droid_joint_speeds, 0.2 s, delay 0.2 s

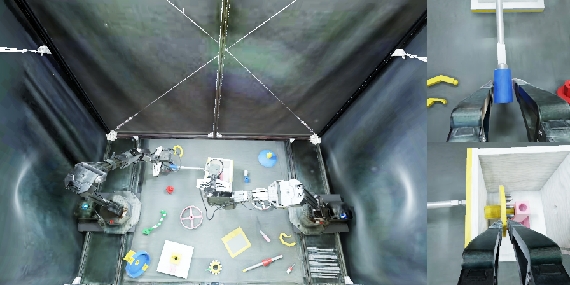R joints -2 34 -11 -47 77 110, 166 8 94, 72 -7 -69, -10 -100 0, 4. L joints 65 -2 51 -69 43 120, 223 219 70, -1 -70 -71, -100 3 -1, 21. Camera -230 48 1236, 46 -3 -89, 0 -100 3

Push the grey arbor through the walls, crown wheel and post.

[0.00, 0.00, 0.00, 0.00, 0.00, 0.00, 1.00, -0.02, 0.02, -0.01, 0.00, 0.01, -0.01, 0.85]
